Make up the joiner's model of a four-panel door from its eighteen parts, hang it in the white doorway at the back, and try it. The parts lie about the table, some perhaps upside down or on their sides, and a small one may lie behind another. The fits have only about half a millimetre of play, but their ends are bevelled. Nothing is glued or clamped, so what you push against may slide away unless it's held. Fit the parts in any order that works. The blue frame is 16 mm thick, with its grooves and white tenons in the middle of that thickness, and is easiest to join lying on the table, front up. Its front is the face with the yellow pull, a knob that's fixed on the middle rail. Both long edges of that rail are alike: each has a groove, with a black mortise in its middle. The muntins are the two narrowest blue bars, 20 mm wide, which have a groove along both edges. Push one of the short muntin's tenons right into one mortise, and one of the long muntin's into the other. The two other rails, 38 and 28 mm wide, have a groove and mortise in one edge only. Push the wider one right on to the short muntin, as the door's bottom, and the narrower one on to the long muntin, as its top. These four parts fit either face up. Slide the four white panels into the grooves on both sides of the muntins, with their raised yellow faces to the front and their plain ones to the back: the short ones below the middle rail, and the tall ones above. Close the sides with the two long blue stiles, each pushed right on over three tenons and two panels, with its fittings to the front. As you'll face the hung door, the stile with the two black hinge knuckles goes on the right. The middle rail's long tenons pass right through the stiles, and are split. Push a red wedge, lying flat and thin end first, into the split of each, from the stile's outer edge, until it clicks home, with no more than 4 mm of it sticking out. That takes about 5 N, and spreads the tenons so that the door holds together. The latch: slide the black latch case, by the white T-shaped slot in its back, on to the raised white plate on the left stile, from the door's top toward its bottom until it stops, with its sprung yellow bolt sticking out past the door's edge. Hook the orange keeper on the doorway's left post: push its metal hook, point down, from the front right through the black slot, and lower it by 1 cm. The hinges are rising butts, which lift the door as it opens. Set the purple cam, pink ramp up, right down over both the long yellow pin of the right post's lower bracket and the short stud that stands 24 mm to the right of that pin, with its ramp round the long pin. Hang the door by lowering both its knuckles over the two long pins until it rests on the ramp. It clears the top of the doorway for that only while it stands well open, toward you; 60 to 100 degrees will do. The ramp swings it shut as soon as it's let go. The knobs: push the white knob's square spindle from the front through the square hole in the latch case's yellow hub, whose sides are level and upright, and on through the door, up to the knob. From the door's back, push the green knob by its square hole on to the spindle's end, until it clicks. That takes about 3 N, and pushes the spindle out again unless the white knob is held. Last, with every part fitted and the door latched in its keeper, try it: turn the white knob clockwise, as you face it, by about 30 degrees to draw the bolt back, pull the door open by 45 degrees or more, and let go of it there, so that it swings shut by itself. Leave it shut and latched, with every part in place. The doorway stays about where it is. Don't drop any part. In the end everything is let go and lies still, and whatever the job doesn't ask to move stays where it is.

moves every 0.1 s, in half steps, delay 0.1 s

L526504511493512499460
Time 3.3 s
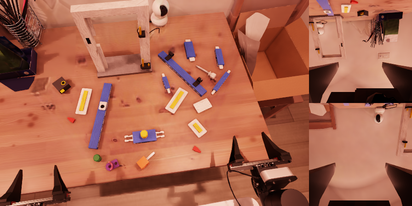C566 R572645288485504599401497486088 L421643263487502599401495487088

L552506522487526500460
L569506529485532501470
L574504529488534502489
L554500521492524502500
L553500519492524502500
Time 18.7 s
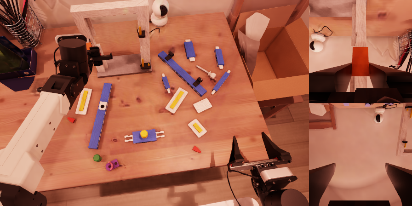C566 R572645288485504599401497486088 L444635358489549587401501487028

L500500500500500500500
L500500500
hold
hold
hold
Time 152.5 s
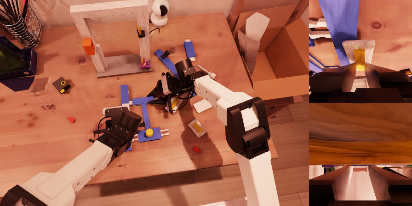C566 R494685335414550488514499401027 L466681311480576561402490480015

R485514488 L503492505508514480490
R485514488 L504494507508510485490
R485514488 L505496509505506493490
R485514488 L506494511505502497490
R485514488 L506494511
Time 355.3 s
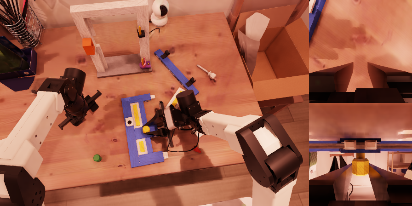C566 R491679301408534481520499402026 L439676313499600509430506428028

R511538508498510483490 L479502491494494505500
R511538508498510483490 L482502491496496505500
R511540508498510483490 L482502491496498505500
R511540508498510483490 L482502491496498505500
R511538508498510483490 L482502491497498506500
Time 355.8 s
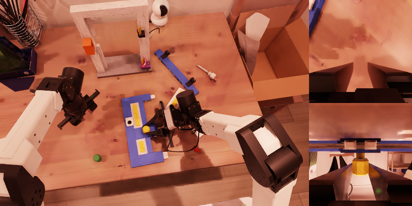C566 R491679301408534481520499402026 L438676313499600508432505427028

R511538508498510483490 L486502494497498506500
R511540508498510483490 L491502496
R511540508498510483490 L496500497
R511540508498510483490
R511538508498510483490
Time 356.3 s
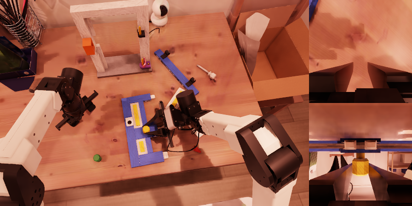C566 R491679301408534481520499402026 L436677312497600506433502426028

R511538508498510483490
R511540508498510483490 L479498502499490498500
R511540508498510483490 L456498503498478496500
R511538508498510483490 L437500501495468496500
R511538508498510483490 L432502500493464495500
R511540508498510483490 L456502498495476494500
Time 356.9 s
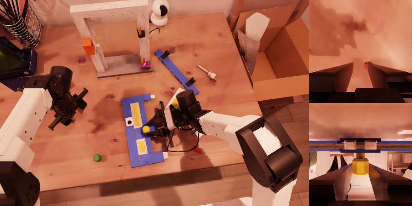C566 R491679301408534481520499402026 L427676313497600504444502417028

R511540508498510483490 L475518495495482496500
R511538508498510483490 L485528497498488496500
R511538508498510483490 L484530499498488496500
R511540508496510484490 L492528502501494497500
R511540508498510483490 L499524503
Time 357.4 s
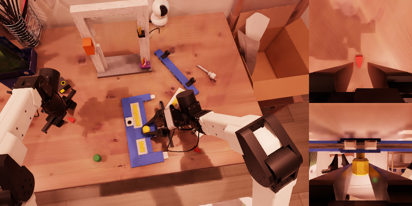C566 R491679301408534481520499402026 L419680312498600501456500410028

R511538508498510483490 L505522504
R511538508498510483490 L505518504
R511540508498510483490 L505514502
R511540508498510483490 L505514502
R511538508498510483490 L505516502
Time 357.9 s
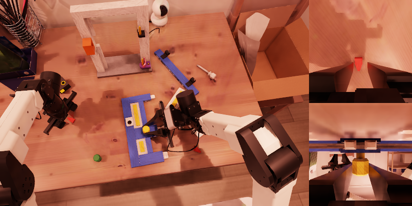C566 R491679301408534481520499402026 L419684312498600501456500410028

R511538508498510483490 L505514502
R511540508498510483490 L505510502
R511540508498510483490 L505510502
R511540508498510483490 L505508502501500497472
R511538508498510483490 L505506502501500497472
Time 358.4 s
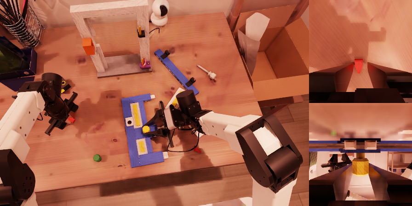C566 R491679301408534481520499402026 L419687312498600501456500410022

R511538508498510483490 L504502500499500498485
R511540508498510483490 L504502500499500498485
R511540508498510483490 L504502500499500498485
R511538508498510483490 L504502500
R511538508498510483490 L504502500
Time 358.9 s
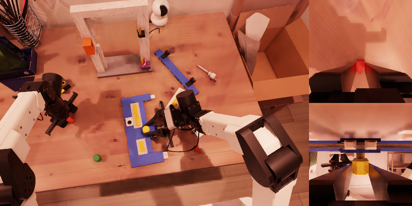C566 R491679301408534481520499402026 L419687312498600501456500410016

R511538508498510483490 L504502500
R511540508496510484490 L503502501
R511540508498510483490
R511538508498510483490
R511538508498510483490
R511540508498510483490
R511540508498510483490 L503474501
R511538508498510483490 L502448499
R511538508498510483490 L505428497500510500490
R511540508498510483490 L508424494501518502490
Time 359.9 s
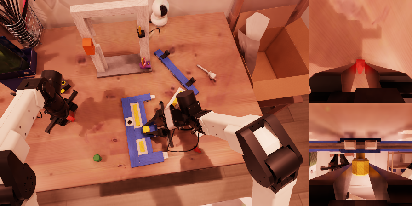C566 R491679301408534481520499402026 L420682313500600501455501411016

R511540508498510483490 L519448490499532503490
R511538508498510483490 L526472489499540503490
R511540508498510483490 L525488491499544503490
R511540508498510483490 L521490493501546502490
R511538508498510483490 L520492492501546502490
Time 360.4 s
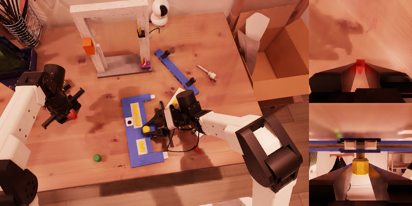C566 R491679301408534481520499402026 L426675311500600501433501425016

R511538508498510483490 L523494492501546502490
R511540508498510483490 L524494494502546504490
R511540508498510483490 L523494497504546503490
R511538508498510483490 L520494496504544503490
R511538508498510483490 L520494496504544503490
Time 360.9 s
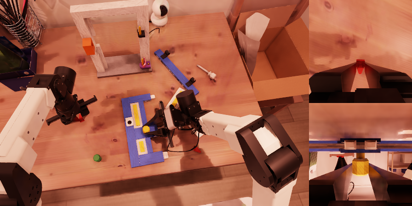C566 R491679301408534481520499402026 L433675309501600500412501453016

R511540508498510483490 L521494493504546503490
R511540508498510483490 L522494495504546503490
R511538508498510483490 L520494494504546503490
R511538508498510483490 L520494494503546501490
R511540508498510483490 L520494494503546501490
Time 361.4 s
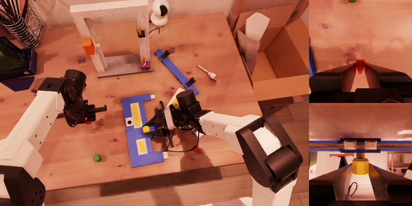C566 R491679301408534481520499402026 L440676307501600500401501486016

R511540508498510483490 L521494493504546503490
R511538508498510483490 L523494492504546503490
R511538508498510483490 L523494492503546501490
R511540508498510483490 L521494493503546501490
R511540508498510483490 L520494492503546501490
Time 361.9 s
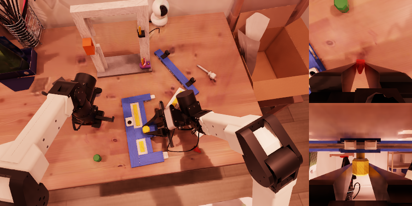C566 R491679301408534481520499402026 L446677305501600500402501522016

R511538508498510483490 L521494493503546501490
R511538508498510483490 L521494493503544501490
R511540508498510483490 L520494492503544501490
R511540508498510483490 L521494489504546500490
R511538508498510483490 L521494489504546500490
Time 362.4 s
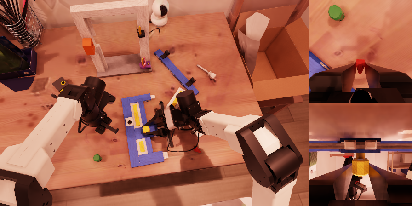C566 R491679301408534481520499402026 L452677302501600499416501554016

R511538508498510483490 L522494491504546500490
R511540508498510483490 L520496492503546501490
R511540508498510483490 L519496490503546501490
R511538508498510483490 L519496490503546501490
R511538508498510483490 L521494489504546500490
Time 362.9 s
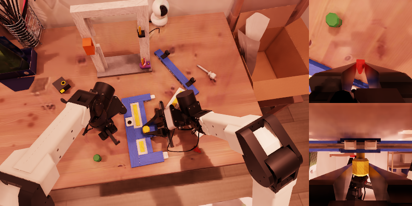C566 R491679301408534481520499402026 L457678299501600499440501580016

R511540508496510484490 L520496487504546498490
R511540508498510483490 L520496487502544499490
R511538508498510483490 L519504490502544499490
R511538508498510483490 L520514487502542499490
R511540508498510483490 L511522494502526499490
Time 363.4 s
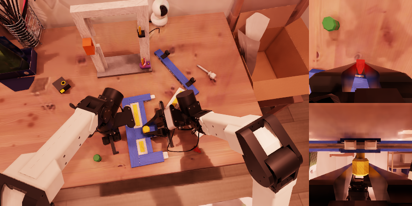C566 R491679301408534481520499402026 L463680295500600499471501596016

R511540508498510483490 L504522500504512498490
R511540508498510483490 L498518505
R511538508498510483490 L498514505
R511538508498510483490 L498512505
R511540508498510483490 L503504505
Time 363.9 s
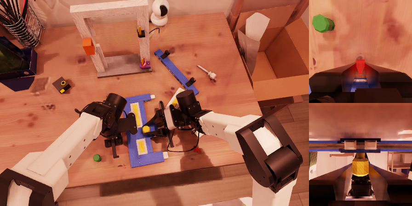C566 R491679301408534481520499402026 L464686295501600500479501598016

R511540508498510483490 L507498505
R511538508498510483490 L512494505
R511538508498510483490 L514494504
R511540508498510483490 L508494503
R511540508498510483490 L502494499
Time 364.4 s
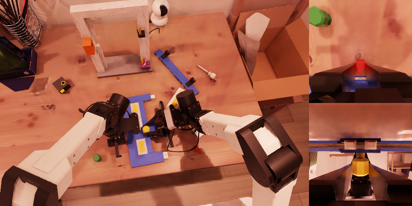C566 R491679301408534481520499402026 L466686295501600500479500598016

R511540508498510483490 L497494499
R511538508498510483490 L497494499
R511538508498510483490 L497494499
R511540508498510483490 L497494499
R511540508498510483490 L498494501
R511538508498510483490 L498496501
R511538508498510483490
